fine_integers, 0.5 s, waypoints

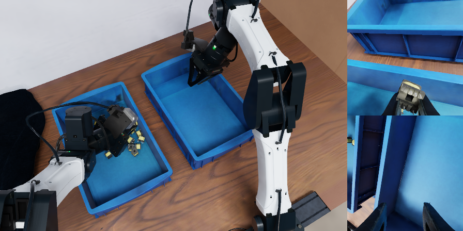R 422 -282 183, 6 49 -87, 22 -86 -47, 30. L 414 -73 109, 32 -81 -49, -95 -26 -18, 15. Camera -16 12 834, 47 -24 -85, -46 -89 0
42156,-28215,18301,-26161,-2655,-1578,2959,41431,-7322,10867,18034,-15330,12129,1493

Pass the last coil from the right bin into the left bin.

42222,-28614,18298,-26253,-2676,-1697,3018,41836,-4488,7995,19100,-16256,12157,828
